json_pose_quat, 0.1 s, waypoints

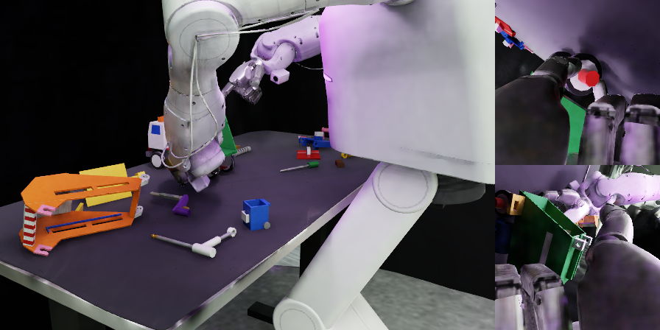R 485 -112 182, -49 69 -53, -81 -15 56, 92, tips -52 -42 201, -53 -150 200, -18 -75 99, 1 -78 91, 19 -87 80. L 475 61 24, 3 -71 -71, 100 4 0, 24, tips -43 79 196, -41 111 196, -17 75 101, 3 76 93, 21 82 84. Camera -227 922 338, 54 -80 -26, -83 -56 0
{"right": {"position": [0.485, -0.112, 0.182], "rotation": [0.055, -0.585, 0.650, 0.481], "gripper": 0.092, "thumb": [-0.052, -0.042, 0.201], "index": [-0.053, -0.150, 0.200], "middle": [-0.018, -0.075, 0.099], "ring": [0.001, -0.078, 0.091], "little": [0.019, -0.087, 0.080]}, "left": {"position": [0.475, 0.061, 0.024], "rotation": [0.277, 0.639, 0.667, -0.265], "gripper": 0.024, "thumb": [-0.043, 0.079, 0.196], "index": [-0.041, 0.111, 0.196], "middle": [-0.017, 0.075, 0.101], "ring": [0.003, 0.076, 0.093], "little": [0.021, 0.082, 0.084]}}

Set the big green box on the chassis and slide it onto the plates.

{"right": {"position": [0.485, -0.113, 0.182], "gripper": 0.094, "thumb": [-0.052, -0.043, 0.201], "index": [-0.053, -0.149, 0.200]}, "left": {"position": [0.475, 0.062, 0.024], "rotation": [0.278, 0.641, 0.665, -0.263], "gripper": 0.028}}
